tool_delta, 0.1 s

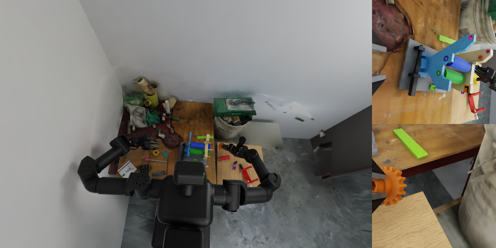R 362 1361 492, -49 75 44, 67 65 -36, 18. L -197 1203 443, 77 63 8, 11 0 -99, 30. Camera 1424, 2 88 47, 100 -2 0

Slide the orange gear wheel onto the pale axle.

R492496497509499484482 L500500500500500500501
